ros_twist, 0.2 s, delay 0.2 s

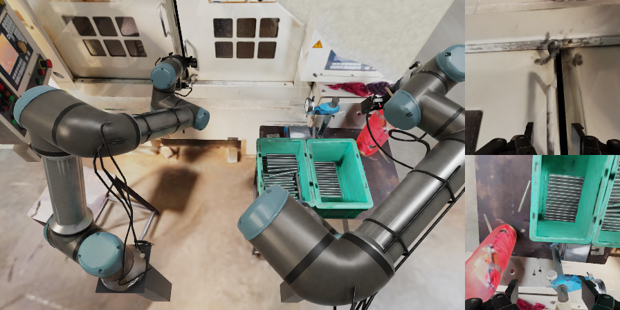R 394 -467 389, 40 3 -92, -8 100 0, 77. L 775 179 272, 88 -8 -46, 10 100 1, 48. Camera -192 -21 1044, 54 0 -84, 1 -100 1

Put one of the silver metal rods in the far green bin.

right_twist: {linear: {x: 0.045, y: -0.237, z: -0.100}, angular: {x: -0.14, y: 0.52, z: 0.22}}
right_gripper: {position: 0.048}
left_twist: {linear: {x: -0.162, y: 0.095, z: 0.170}, angular: {x: 0.00, y: 0.30, z: 0.15}}
left_gripper: {position: 0.078}
